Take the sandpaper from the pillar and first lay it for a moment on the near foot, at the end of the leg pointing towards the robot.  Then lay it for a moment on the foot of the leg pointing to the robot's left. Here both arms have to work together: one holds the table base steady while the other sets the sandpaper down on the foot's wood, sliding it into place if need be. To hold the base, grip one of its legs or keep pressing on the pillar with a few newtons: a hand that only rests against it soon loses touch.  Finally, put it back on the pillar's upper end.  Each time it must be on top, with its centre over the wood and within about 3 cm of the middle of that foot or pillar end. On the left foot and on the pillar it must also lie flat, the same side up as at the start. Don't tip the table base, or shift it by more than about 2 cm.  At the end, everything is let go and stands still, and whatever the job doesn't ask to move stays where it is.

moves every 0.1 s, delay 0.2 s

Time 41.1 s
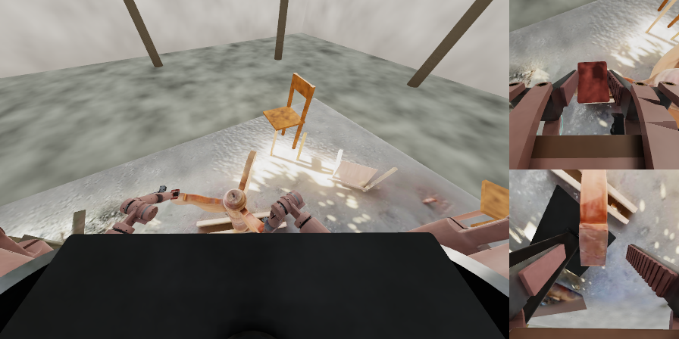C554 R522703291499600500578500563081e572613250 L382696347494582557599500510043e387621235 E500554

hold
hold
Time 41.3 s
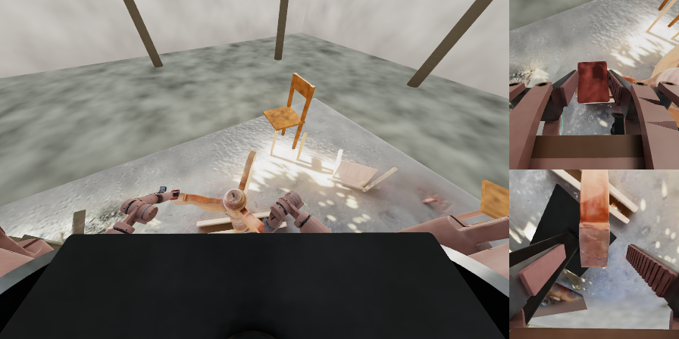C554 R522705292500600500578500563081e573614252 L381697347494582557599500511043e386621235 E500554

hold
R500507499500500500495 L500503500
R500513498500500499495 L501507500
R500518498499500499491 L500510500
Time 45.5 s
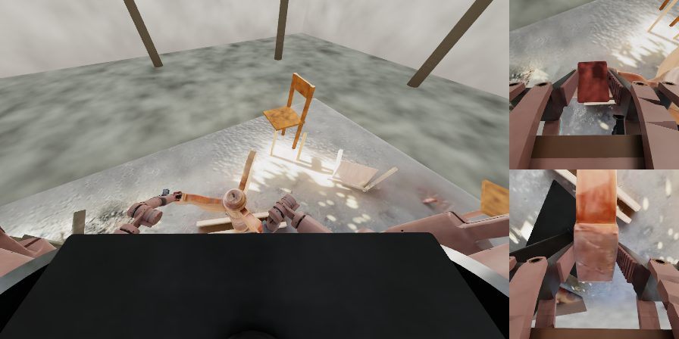C554 R522714291500600500578500563050e574614256 L381704348493581558599501511043e388621236 E500554

L500500500500500500517
L500500500500500500517
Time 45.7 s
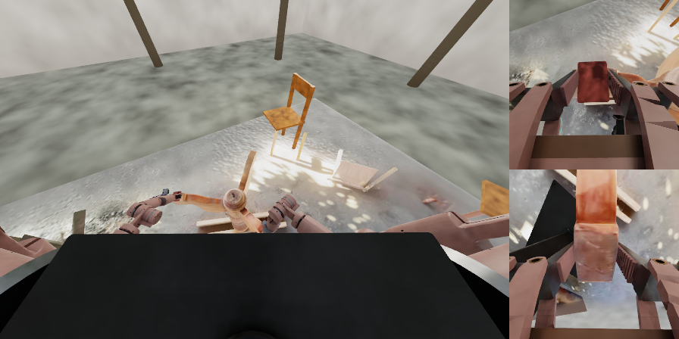C554 R522714291500600500578500563050e574614256 L381704348493581558599501511043e388621236 E500554

L500500500500500500512
hold
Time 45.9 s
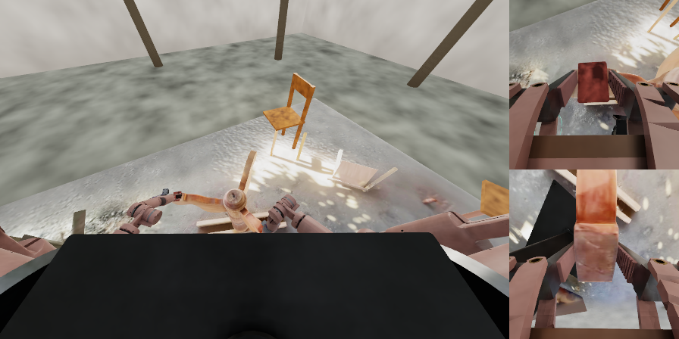C554 R522714291500600500578500563050e574614256 L381704348493581558599501511052e388621236 E500554

hold
hold
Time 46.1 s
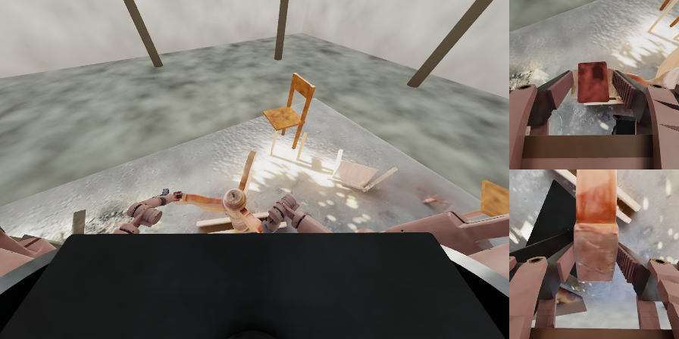C554 R522714291500600500578500563050e574614256 L381704348493581558599501511059e388621236 E500554

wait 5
L500500500500500500495
L500500500500500500495
L500500500500500500490
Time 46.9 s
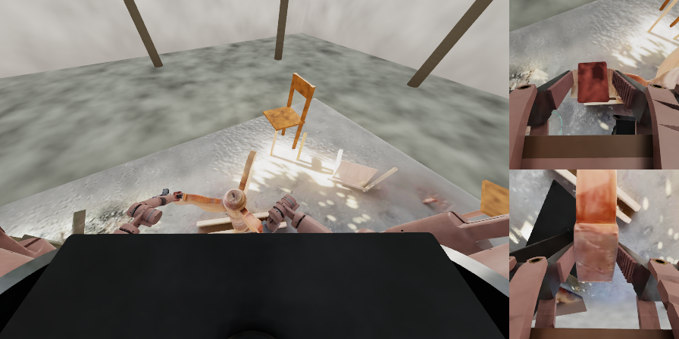C554 R522714291500600500578500563050e574614256 L381704348493581558599501511058e388621236 E500554

L500500500500500500490
L500500500500500500490
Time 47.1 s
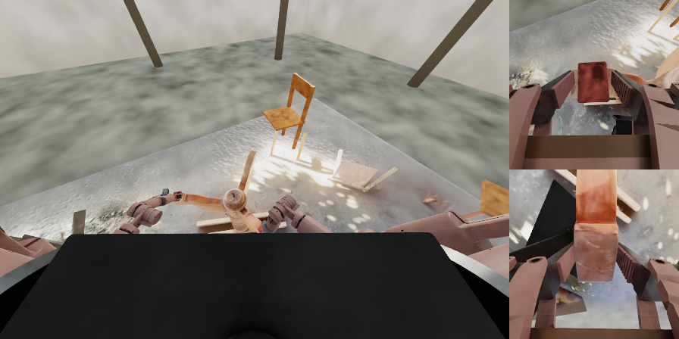C554 R522714291500600500578500563050e574614256 L381704348493581558599501511053e388621236 E500554

L500500500500500500490
L500500500500500500490
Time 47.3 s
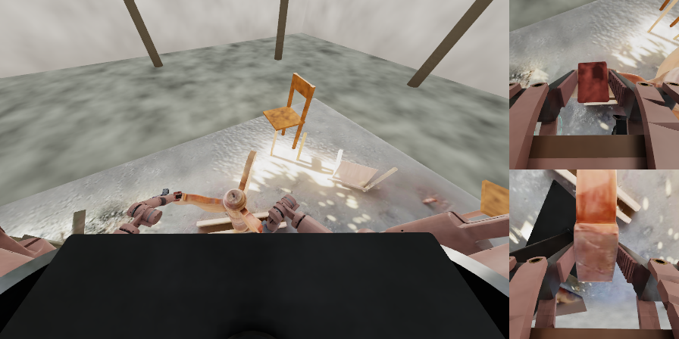C554 R522714291500600500578500563050e574614256 L381704348493581558599501511046e388621236 E500554

L500500500500500500490
L500500500500500500495
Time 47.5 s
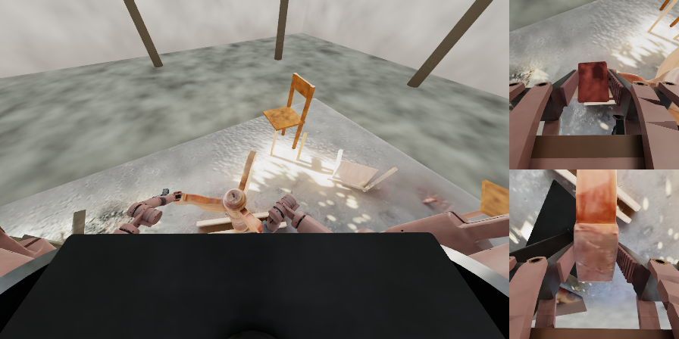C554 R522714291500600500578500563050e574614256 L381704348493581558599501511043e388621236 E500554

L500501500500500500495
L500500500500500500495
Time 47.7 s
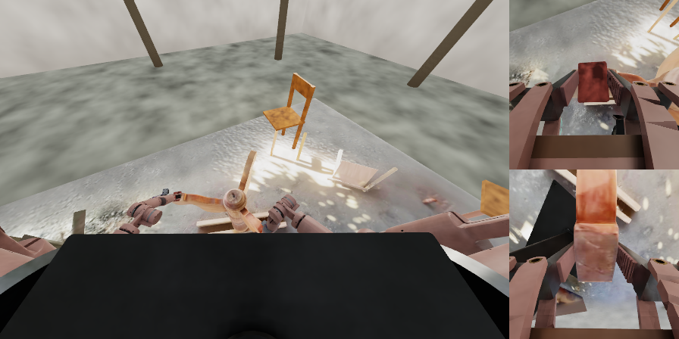C554 R522714291500600500578500563050e574614256 L381704348493581558599501511043e388621236 E500554

L500500500500500500505
hold
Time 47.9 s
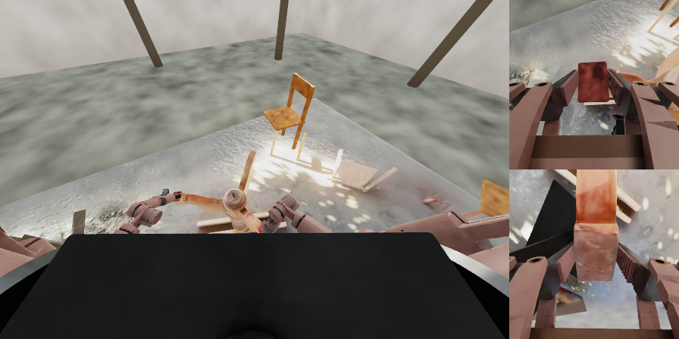C554 R522714291500600500578500563050e574614256 L381704348493581558599501511043e388621236 E500554

hold
R500500500500500500532 L503493500
R500500500500500500532 L506487501
R500500500500500500523 L519484503500503500500
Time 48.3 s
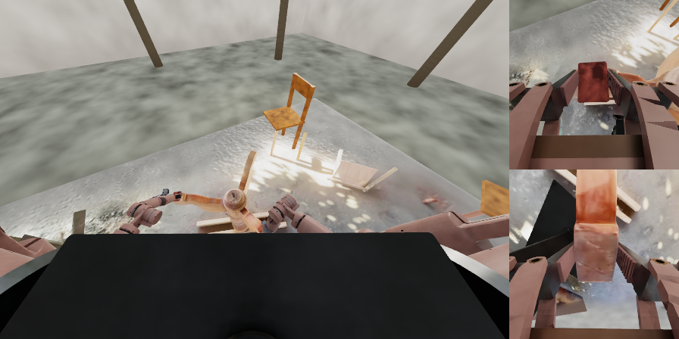C554 R522714291500600500578500563054e574614256 L382703348493581558599501511043e388621236 E500554

R500499500500500500506 L530483504500506500500
R501494500 L543486505500508500500
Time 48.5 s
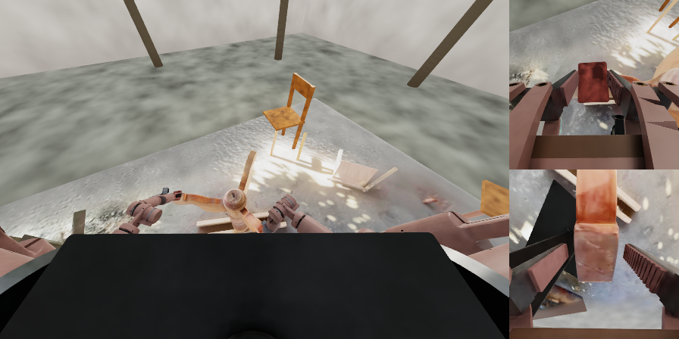C554 R522714291500600500578500563078e574614256 L384700348494581558599501510043e389621235 E500554

R500490500e507503504 L553489506500510500500
R502484500e509503505 L557493507500511499500
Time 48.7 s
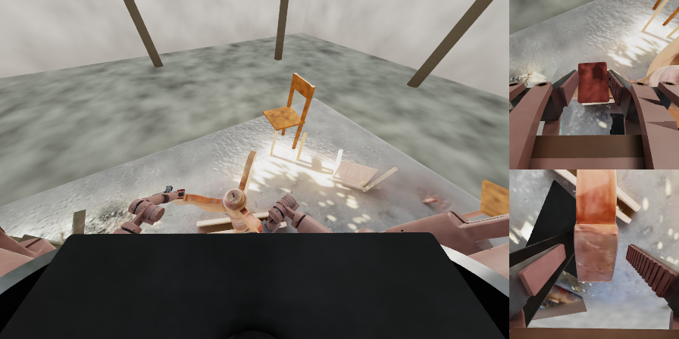C554 R522713291500600500578500563081e574614256 L391697349496582558600501505043e391621236 E500554

R505477503 L556496507500511499500
R510472504 L556500507500512500500
